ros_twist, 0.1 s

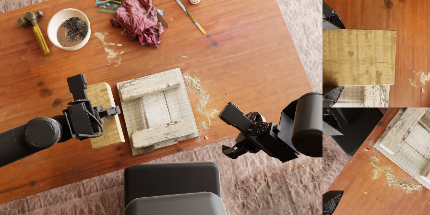R 267 -204 133, 13 16 -98, 79 -61 1, 108. L 328 247 102, 20 6 -98, 29 -96 0, 99. Camera 207 0 945, 17 4 -98, 1 -100 -4

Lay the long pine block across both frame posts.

right_twist: {linear: {x: 0.000, y: 0.000, z: 0.000}, angular: {x: 0.00, y: 0.00, z: 0.00}}
right_gripper: {position: 0.108}
left_twist: {linear: {x: 0.035, y: -0.139, z: 0.012}, angular: {x: 0.01, y: -0.02, z: -0.01}}
left_gripper: {position: 0.057}
